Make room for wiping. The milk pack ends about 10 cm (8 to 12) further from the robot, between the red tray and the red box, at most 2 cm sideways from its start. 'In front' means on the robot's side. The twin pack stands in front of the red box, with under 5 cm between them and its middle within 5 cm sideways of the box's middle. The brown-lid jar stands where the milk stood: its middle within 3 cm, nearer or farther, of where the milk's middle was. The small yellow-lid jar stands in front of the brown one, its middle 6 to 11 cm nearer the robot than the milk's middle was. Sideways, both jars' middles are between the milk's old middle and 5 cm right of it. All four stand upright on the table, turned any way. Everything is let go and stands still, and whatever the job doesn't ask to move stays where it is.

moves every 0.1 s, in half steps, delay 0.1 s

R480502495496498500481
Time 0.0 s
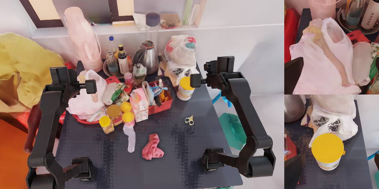C556 R578646372495566575600499508085 L426645362496563578600499506086

R460504490494494499481
R429508481489488499491
R407510476485486499508
R390512470481482498500
R385514467479482497500
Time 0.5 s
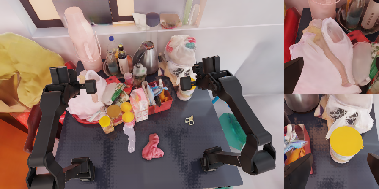C556 R563648367490573568599498517066 L426645362496563578600499506086

R381514465479482499500
R381514467479482499500
R382514468480482499500
R381516467483484498500
R381518465489490499500
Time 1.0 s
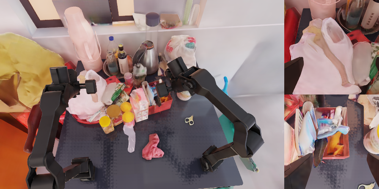C556 R533652359483584552595500532066 L426645362496563578600499506086

R381516467
R394514471
R404514474499500502500
R432512481
R451508486
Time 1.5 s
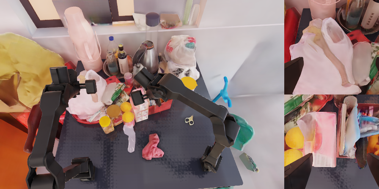C556 R507656351482585549594500535066 L426645362496563578600499506086

R477502493
R490500497
hold
hold
hold
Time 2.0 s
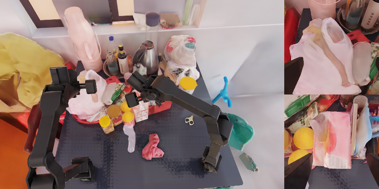C556 R502657350482585549594500535066 L426645362496563578600499506086

R497512510
R493526519499502502500
R492540531
R490546535500502500500
R490548531
R488546530
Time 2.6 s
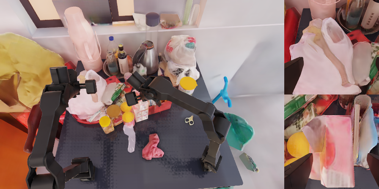C556 R501666356482585549594500533066 L426645362496563578600499506086

R489538523
R491534518
R496516509
R498506504
hold
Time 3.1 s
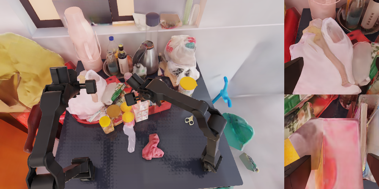C556 R499673361483585549594500533066 L426645362496563577600499506086

hold
R500498500502500501460
R500498500502500501460
R500500500500500500460
R500502500500500500466
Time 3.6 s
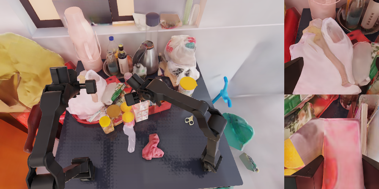C556 R499673361482585549594501533032 L426645362496563577600499506086

R500500500500500500470
R501500498500500500471
R498500499500500500471
hold
R501484503
R501468503
R501466512502502501490
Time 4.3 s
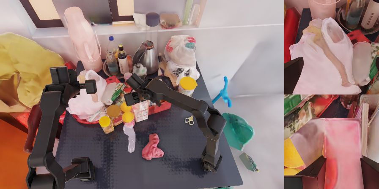C556 R499673360483586548594500533029 L426645362496563577600499506086

R501462521
R498472517
R498478508
R499486502
R497488501
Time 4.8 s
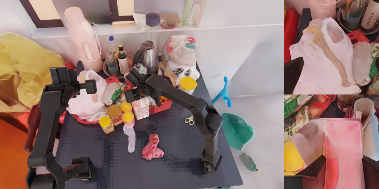C556 R500670363485587548595499533030 L426645362496563577600499506086

R496484503
R496484503
R499490502
R500494500
hold
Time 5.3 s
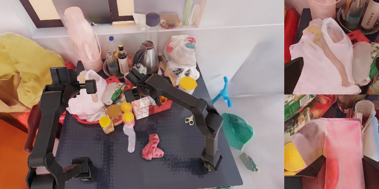C556 R499669363484586548594499533030 L426645362496563577600499506086

hold
hold
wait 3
R498498513
R499500526
R495498542
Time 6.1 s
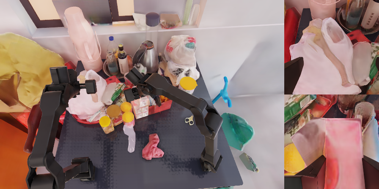C556 R499669364483586548595500533030 L426645362496563577600499506086

R493498548
R489500550
R487500549500502500490
R490500544
R492500540
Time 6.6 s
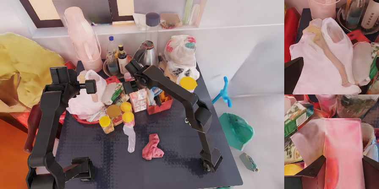C556 R496669376483586548595500532030 L426645362496563577600499506086

R495502529
R497502521
R497506510
R500510504
R502514501
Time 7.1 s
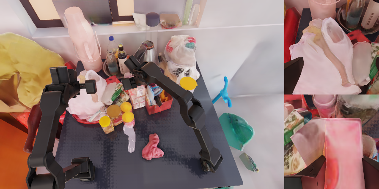C556 R495671382484586548595500532030 L426645362496563577600499506086

R501514503
R501514503
R502512501
R502508501
hold
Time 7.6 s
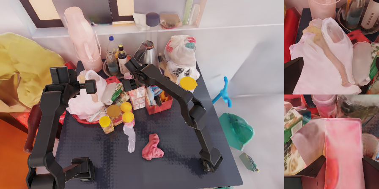C556 R495673382483586548595501532030 L426645362496563577600499506086

hold
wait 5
R500500500500500500531
R500498500502500501531
R503484488500500500528
R509476473499500497507
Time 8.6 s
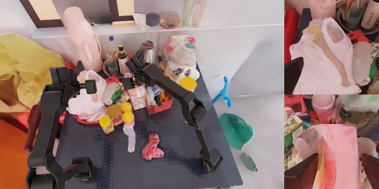C556 R495670383482584551595501531057 L426645362496563577600499506086

R518470444
R525464421498500499500
R519490405495490497500
R508514400492478494500
R484538408489460490500
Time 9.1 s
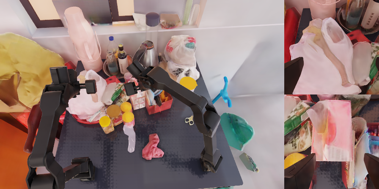C556 R499663366481585550594500535059 L426645362496563577600499506086

R467548420490446489500
R456552426490438489500
R456554426488438488500
R460548432490446489500
R465546439492450489500
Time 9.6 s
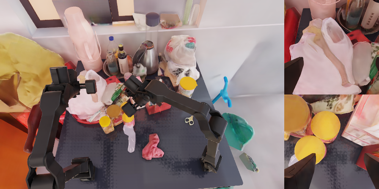C556 R491672346469590530568499574059 L426645362496563577600499506086

R475534455493464492500
R484526468494476495500
R493516483495488496500
R499512493
R501508498
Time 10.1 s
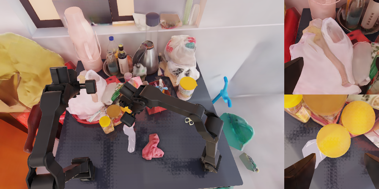C556 R487677338467593519549500587059 L426645362496563577600499506086

R502506496
R502508496
R501506498
R503504499
hold
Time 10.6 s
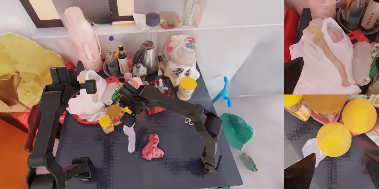C556 R487678338468593518549500587059 L426645362496563577600499506086

hold
hold
R493514501500500500523
R486532502499498502523
R476550504499498502512
R473558505
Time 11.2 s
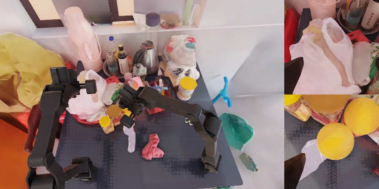C556 R485682338467593518548500588084 L426645362496563577600499506086

R476556508
R480550510
R483542507
R485534508
R492520503
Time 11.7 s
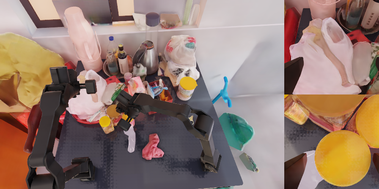C556 R480695340467593517547501588081 L426645362496563577600499506086

R498504504
hold
hold
hold
R500498500502500501460
R500500500502500501460
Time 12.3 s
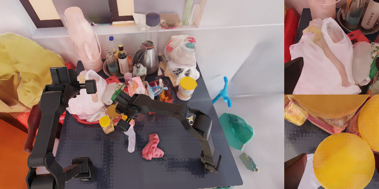C556 R480697340467593517547501588074 L426645362496563577600499506086

R500502500500500500460
R500500500500500500460
R500500500500500500460
R500500500500500500460
R503482499
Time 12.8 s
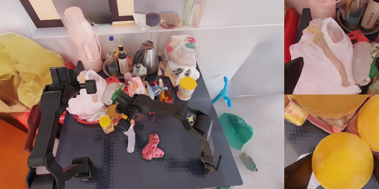C556 R480697340467593517547500588062 L426645362496563577600499506086

R504462497500498500490
R513458491
R520462485502496501490
R515478492
R504490497
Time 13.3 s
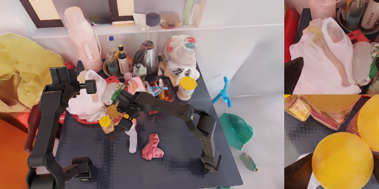C556 R483691338468594516546501589062 L426645362496563577600499506086

R497494501
R497492501
R497492501
R497492501
R500494500
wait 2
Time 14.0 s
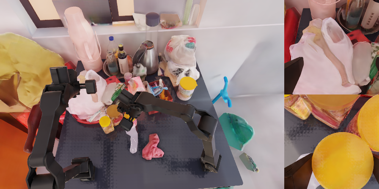C556 R483690338468593516546501589062 L426645362496563577600499506086

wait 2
R516490490500498500490
R534478481500494500490
R561476465500490500490
R583482456501488498490
R599496455499486497490
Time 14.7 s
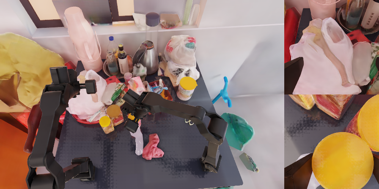C556 R492686333467593515542501591062 L426645362496563577600499506086

R602502458501486498490
R605508466501488498490
R606506473501492498490
R608506492
R610506506
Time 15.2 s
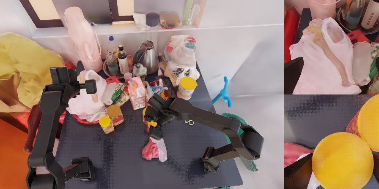C556 R518685325466593512533500594062 L426645362496563577600499506086

R582526510498502499490
R554546508
R523554502
R505546503
R498534499
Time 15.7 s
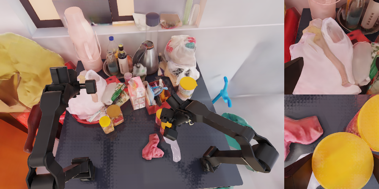C556 R533693326466593511534501594062 L426645362496563577600499506086

R498524499
R500512500
R500504500
hold
hold
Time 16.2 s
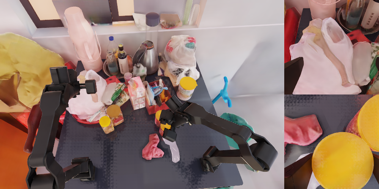C556 R533696326466593511533501594062 L426645362496563577600499506086

R501500498498500499524 L512512493496500500500
R501500498498500499524 L526524488491502500500
R508484497500502500523 L547542476483504498500
R517470493 L559550469479504499500
R532444493 L574564462472506498500
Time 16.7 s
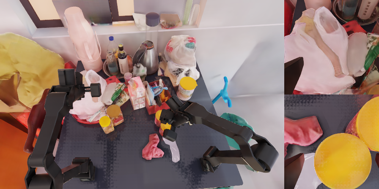C556 R533694326465593512534501594087 L432651358498569572600500504086

R544428492499504497500 L579570460472506498500
R573432506502524501500 L583574458470506499500
R592446520504540506500 L584572458470506499500
R606454529504550506500 L574564462471504500500
R604456528504548506500 L562554468476504499500
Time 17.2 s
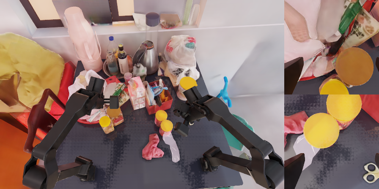C556 R549678329466592521552500586086 L452668348501585552600500498086

R594460525504542506500 L544538477485502499500
R583466522504536506500 L530528483489502499500
R557476514503526504500 L514512494
R540484510501518503500 L504502500
R518494504499508502500
